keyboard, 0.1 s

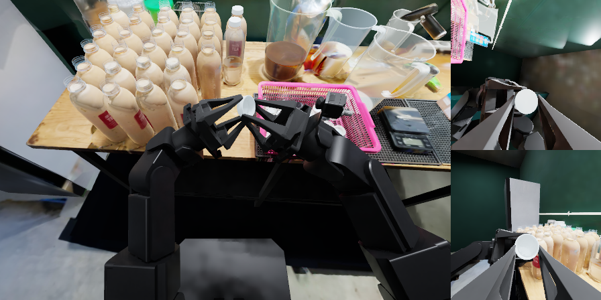R 48 246 223, -87 -26 41, 42 0 91, 37. L 30 245 228, 85 -43 30, -50 -84 22, 38. Base. Camera 508, 1 86 50, 100 -1 0

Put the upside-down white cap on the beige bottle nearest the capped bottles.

R> z25 L> d2 s2 e1 x12
